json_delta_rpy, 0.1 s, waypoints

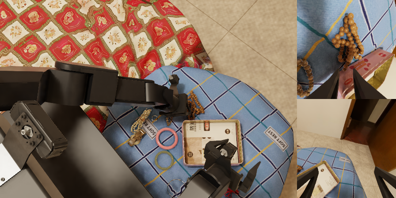R 441 -227 304, 93 1 -38, 13 -95 29, 100. L 476 -3 44, 41 -43 -81, 58 -56 59, 23. Camera 137 -203 1285, 21 25 -95, 77 -64 0

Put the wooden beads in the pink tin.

{"right": {"grip": 0.99}, "left": {"position": {"x": 2.4, "y": -4.9, "z": -8.3}, "rotation": {"roll": -0.1, "pitch": 0.8, "yaw": -0.4}, "grip": 0.25}}
